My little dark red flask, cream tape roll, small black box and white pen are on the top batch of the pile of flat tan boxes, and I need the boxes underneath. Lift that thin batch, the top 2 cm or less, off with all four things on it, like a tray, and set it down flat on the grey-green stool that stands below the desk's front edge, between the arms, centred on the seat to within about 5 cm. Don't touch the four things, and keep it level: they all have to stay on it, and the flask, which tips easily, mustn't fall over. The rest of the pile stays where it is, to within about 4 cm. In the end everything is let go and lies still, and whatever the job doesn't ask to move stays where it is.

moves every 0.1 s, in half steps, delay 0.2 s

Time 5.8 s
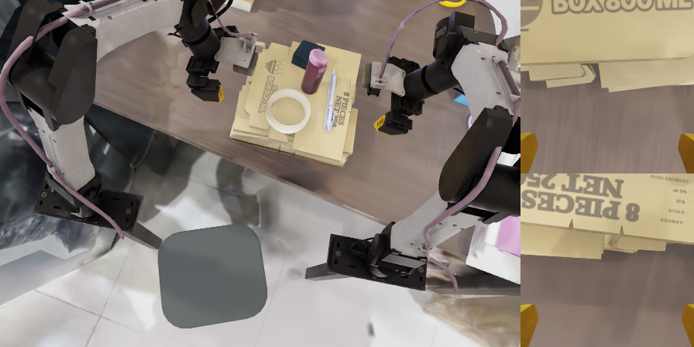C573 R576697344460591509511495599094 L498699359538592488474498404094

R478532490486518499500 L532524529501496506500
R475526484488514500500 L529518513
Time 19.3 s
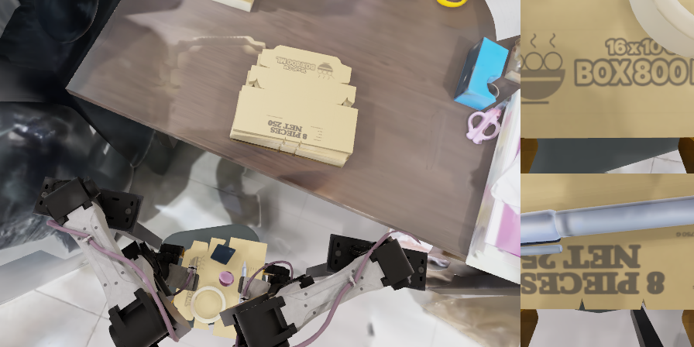C573 R520792246466594506517500599094 L464789259533594495483501401094

R390496530513514540500 L587510486499492464500
R389494528513514540500 L587506484499492464500
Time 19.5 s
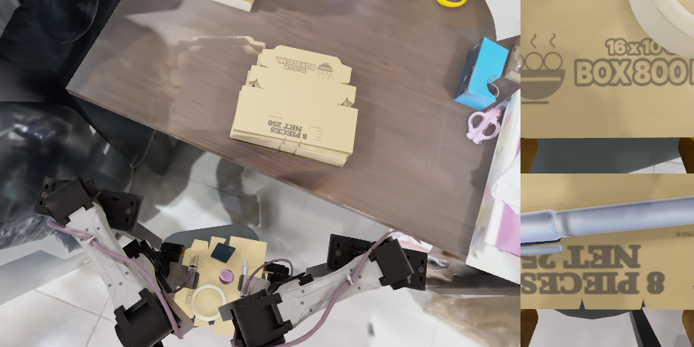C573 R520795247466594506517500599094 L464792260534594495483501401094

R387490527513514540500 L584504483498492464500
R389488526513514540500 L584502483498492464500
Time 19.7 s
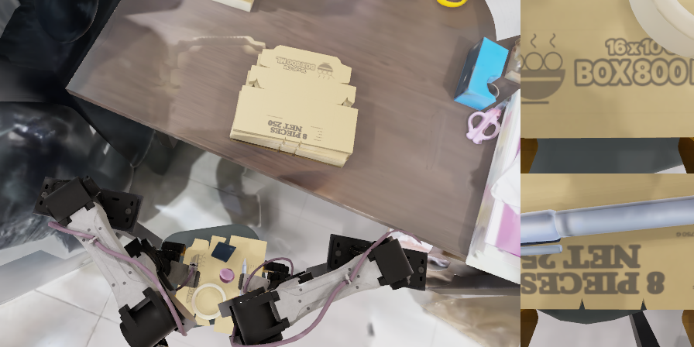C573 R521797248466594506517500599094 L465794261534594495483501401094

R389488524513514540500 L584504481498492464500
R389488524515514540500 L584502481499492464500
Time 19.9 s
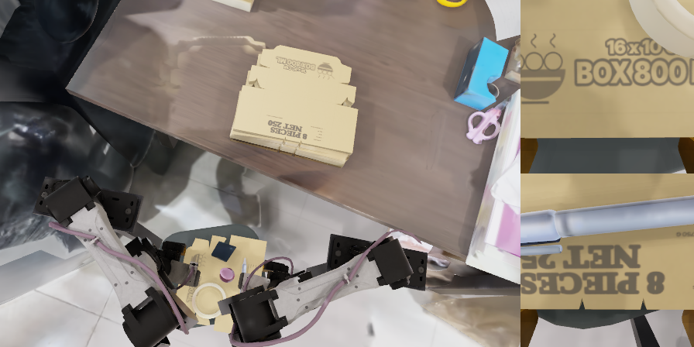C573 R521798248466594505517501599094 L465795261534594495483500401094

R389490524515514540500 L586500478499490464500
R389488524515514540500 L586494478499490464500
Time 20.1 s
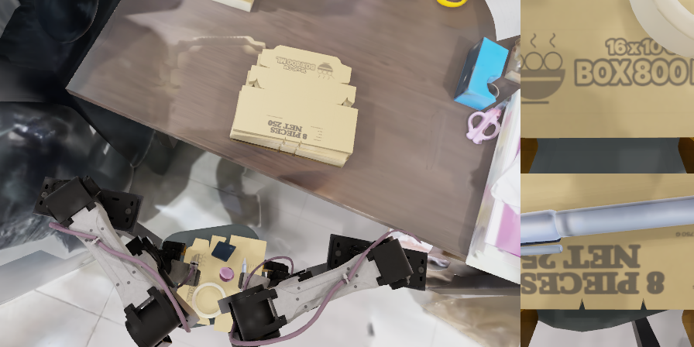C573 R521799248466594505517501599094 L464796261533594494483500401094

R389488524515514538500 L586492478499490464500
R389488524515514538500 L586490478499490464500
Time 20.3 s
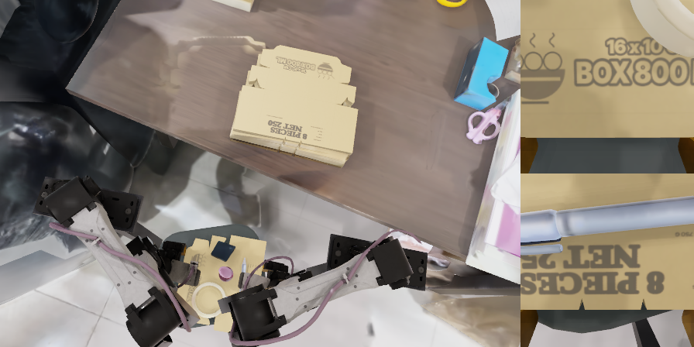C573 R520799248465594505517501599094 L464797262533594494483499401094

R389488524515514538500 L586490478499490462500
R389488524515514538500 L586488478499490462500
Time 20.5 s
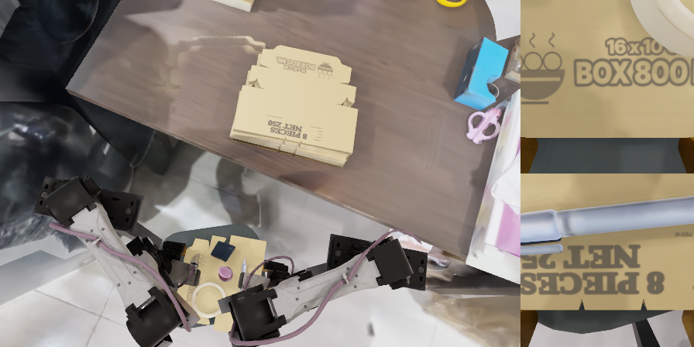C573 R520799248465594505517501599094 L464798262533594494483499401094

R389488524515514538500 L586488478499490464500
R389488524515514538500 L587486478499490464500
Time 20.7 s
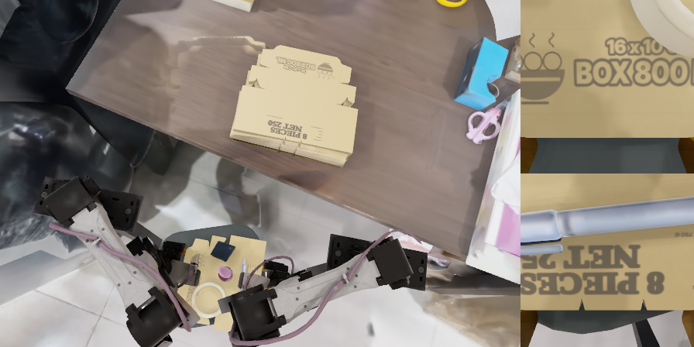C573 R520799248465594505517501599094 L464798262533594494483499401094

R391488524515514538500 L587486478499490462500
R389488524515514538500 L587486478499490464500
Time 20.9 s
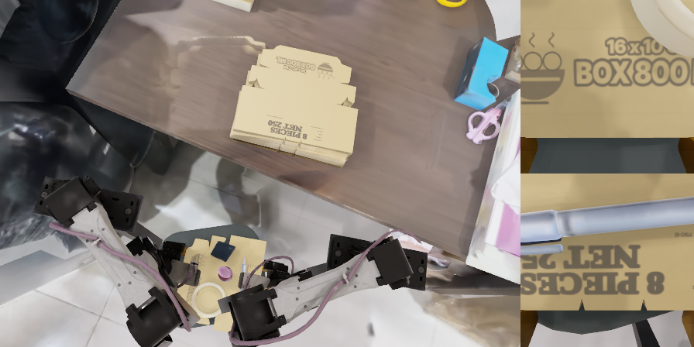C573 R520799248465594505517501599094 L464798262533594494483499401094

R389488524515514538500 L586486478499490464500
R391488524515514538500 L586488478499490464500
R392488524515514536500 L584488479499492464500
R407490523514514534500 L574492482500492467500
R417494523514512530500 L565494488501494471500
R443500524514510522500 L546500496504496477500
R468506524513508514500 L527506503505498483500
R497510527513506506500 L506508521508498490500
R526514530514506497500 L484510537512500498500
R524514530514504497500 L488510537512498498500
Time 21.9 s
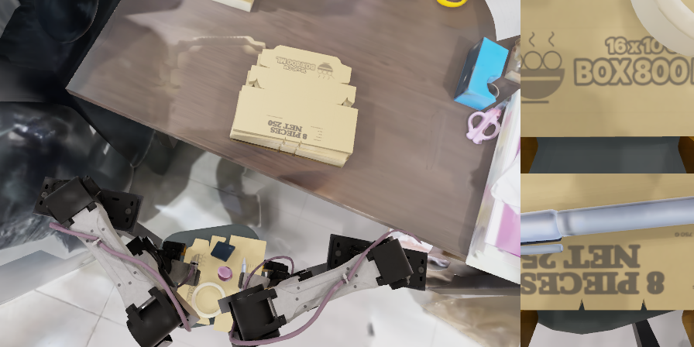C573 R520799248465594505517501599094 L464798262533594494483499401094

R528514531514506497500 L480510538512498500500
R538512532513506496500 L471510544514498501500
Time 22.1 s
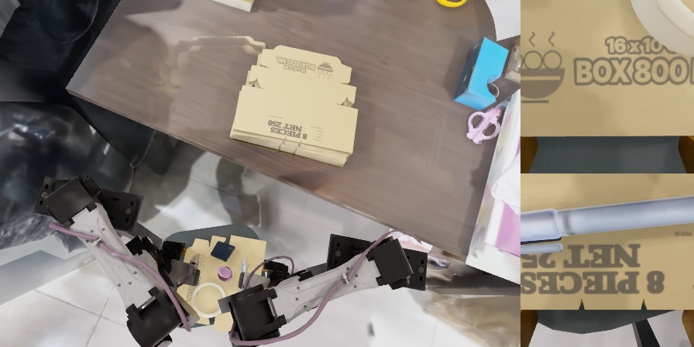C573 R520799248465594505517502599094 L464798262534594493483499401094

R529500525512506500500 L475498533510498500500
R517486517511508504500 L480488522508496499500
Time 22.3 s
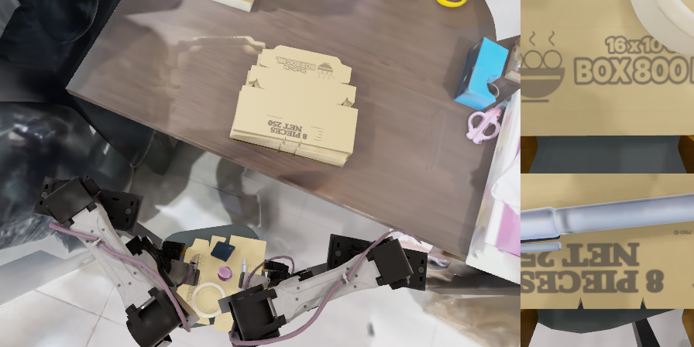C573 R521799249465594505517501598094 L464798262534594493483499401094

R512472508509508504500 L484474513506494497500
R504458499507510505500 L491460496503492495500
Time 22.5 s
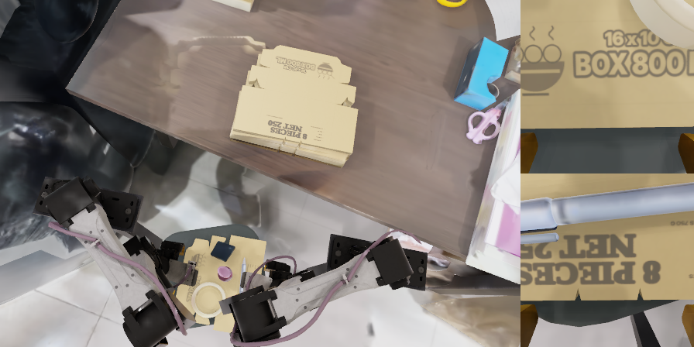C573 R522799249465594505517501598094 L463797262534594494482500402094

R489432482505508507500 L498438478501492494500
R481416471503508508500 L499422470501492494500
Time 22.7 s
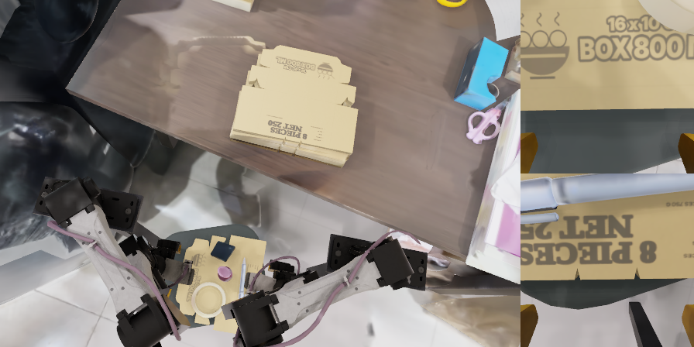C573 R525797248466594505518501598094 L461795262533594494482500402094

R482414469505506505500 L497420474503494495500
R487422472505504505500 L496426478506496497500
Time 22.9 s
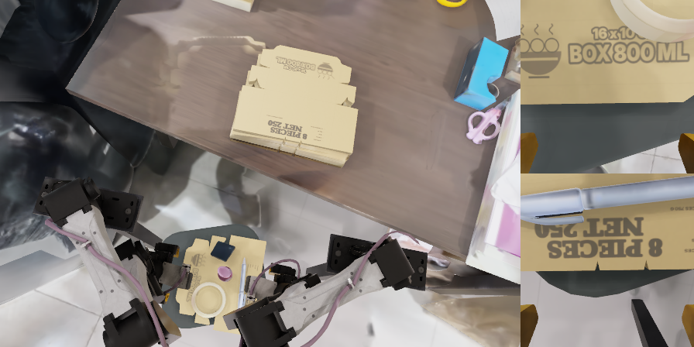C573 R524791245466594505517501598094 L460790259534594494482500402094

R490452490507504505500 L499456492506496497500
R493478507507506505500 L503480504503496495500
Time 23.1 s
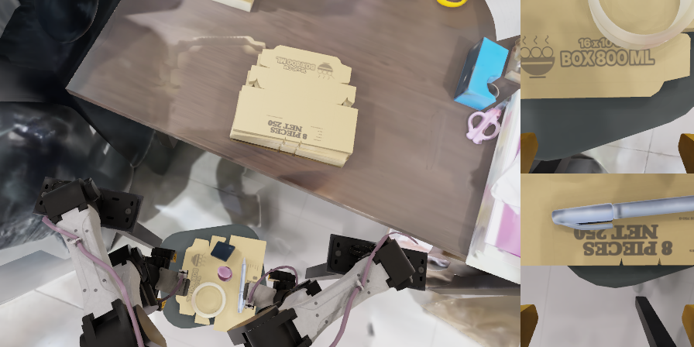C573 R523784241467594503516502599094 L459782255534594494482500402094

R498496521511506504500 L503498518506496497500
R500498522511506504500 L500502522508496499500
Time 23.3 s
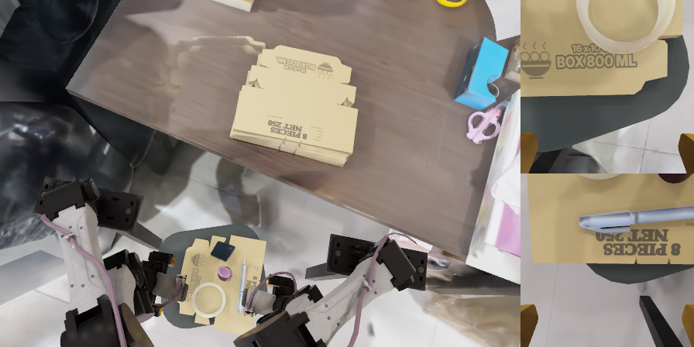C573 R523780238466594502516504599094 L459778252534594493482499402094

R498498521511506504500 L502502520508498497500
R498498521511504504500 L501502518508498497500
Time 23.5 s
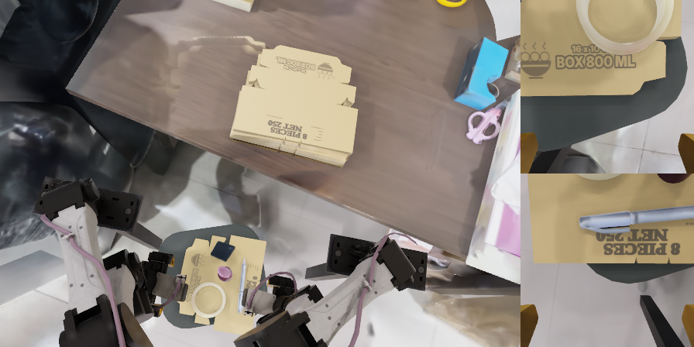C573 R523779238466594502516504599094 L459778253534594493483499402094

R497498517509504503500 L501504516506498497500
R498500513507502503500 L501504514
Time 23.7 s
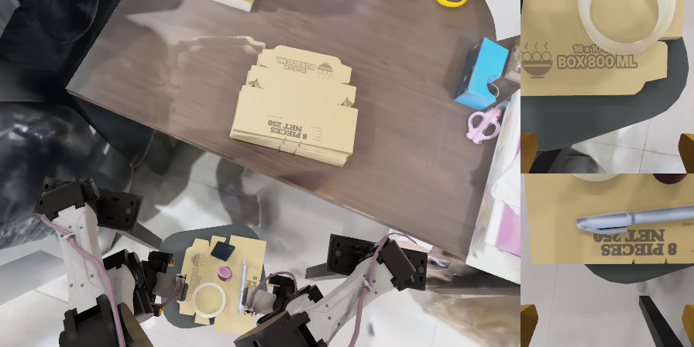C573 R523779239466594504517502598094 L460778253535594494483499401094

R499500506 L498504513
L496504511
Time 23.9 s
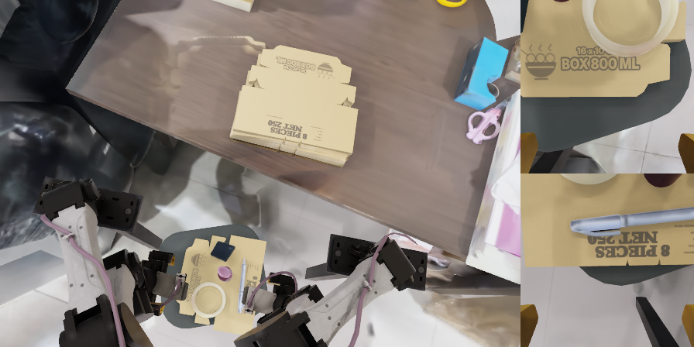C573 R522779240465594506518500598094 L460778253536593494484500401094

L496504509
L497506509
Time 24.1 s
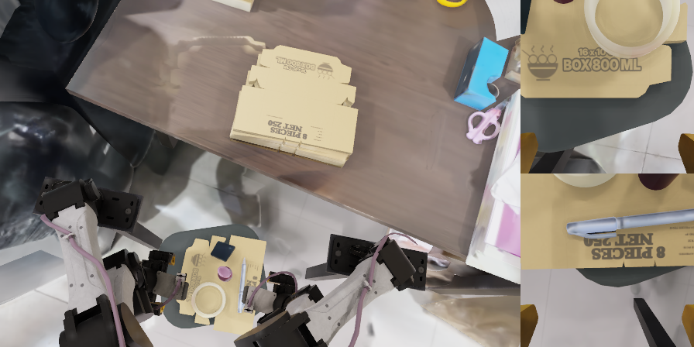C573 R522779240465593507518499598094 L460778254536593495484501401094

L497504507
L498502502
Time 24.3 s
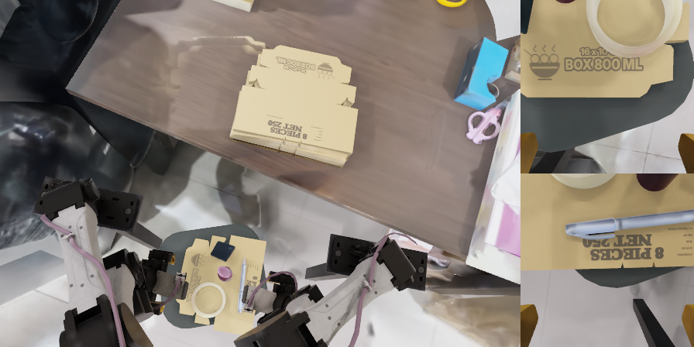C573 R522779241464593508519499598094 L460778254536593495484501401094

hold
hold
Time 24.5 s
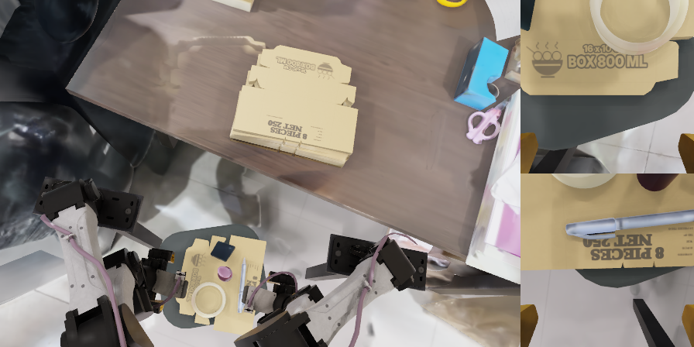C573 R522779240464593508518499598094 L460778255536593496484502401094

hold
hold
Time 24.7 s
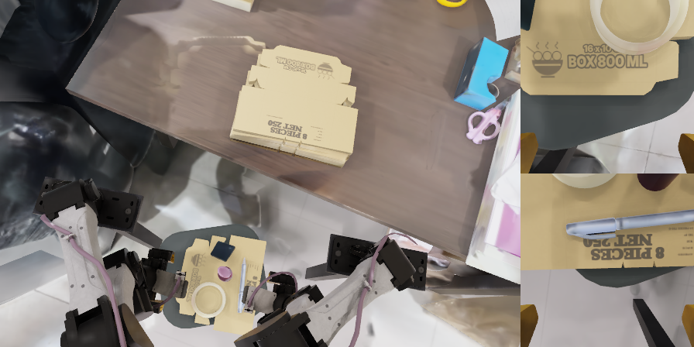C573 R522779240464593508518499598094 L460778255536593496484502401094

hold
hold
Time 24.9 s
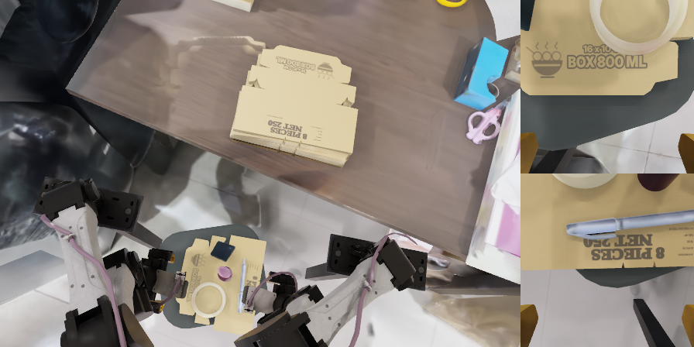C573 R522779240464593508518499598094 L460778255536593496484502401094

hold
hold
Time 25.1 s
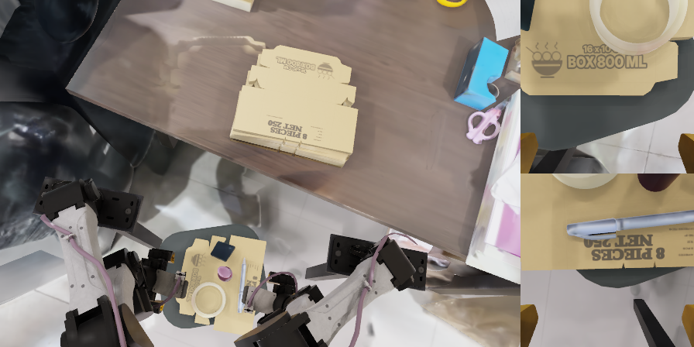C573 R522779240464593508518499598094 L460778255536593496484502401094

hold
hold
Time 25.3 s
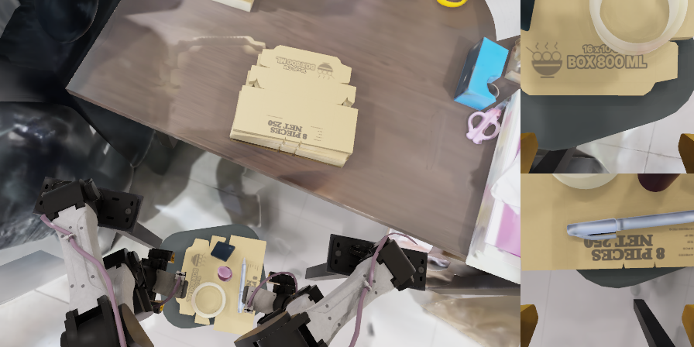C573 R522779240464593507518499598094 L460778255536593496484502401094

hold
hold
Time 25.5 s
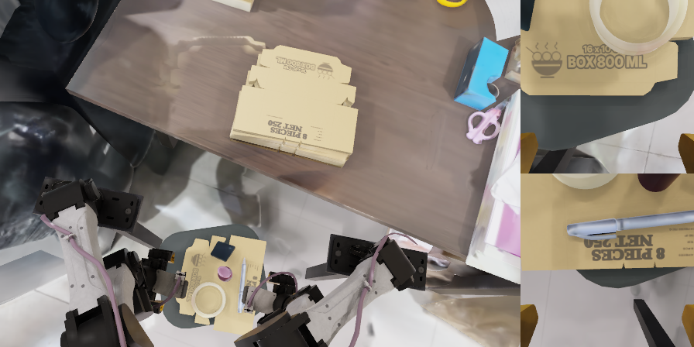C573 R522779240464593507518499598094 L460778255536593496484502401094

done
